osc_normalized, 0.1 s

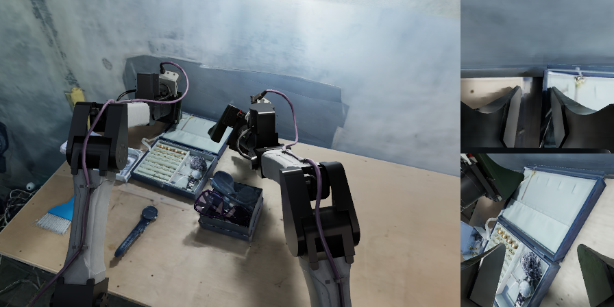R 537 162 93, 63 70 -33, 42 -67 -61, 87. L 640 379 32, 86 1 -51, 0 -100 -1, 35. Camera -85 -79 717, 65 24 -72, 34 -94 0

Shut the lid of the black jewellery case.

[0.000, 0.006, 0.005, 0.004, -0.005, 0.000, -1.00, 0.001, -0.003, 0.000, 0.002, -0.001, -0.002, 0.18]
